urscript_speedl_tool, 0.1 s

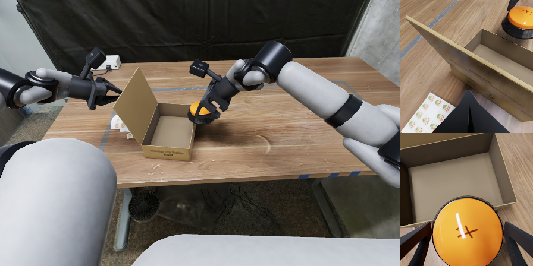R 7 379 470, -61 77 19, 30 1 95, 78. L -228 343 481, 73 53 44, 51 0 -86, 0. Base. Camera 507, 0 72 69, 100 0 0

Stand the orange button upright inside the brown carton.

speedl(in_tool([0.065, -0.026, 0.109, 0.12, -0.05, -0.14]), a=5) # right
rq_move(97) # right
speedl(in_tool([0.000, 0.000, 0.000, 0.00, 0.00, 0.00]), a=5) # left
rq_move(255) # left
set_base([0.000, 0.000, -0.01])
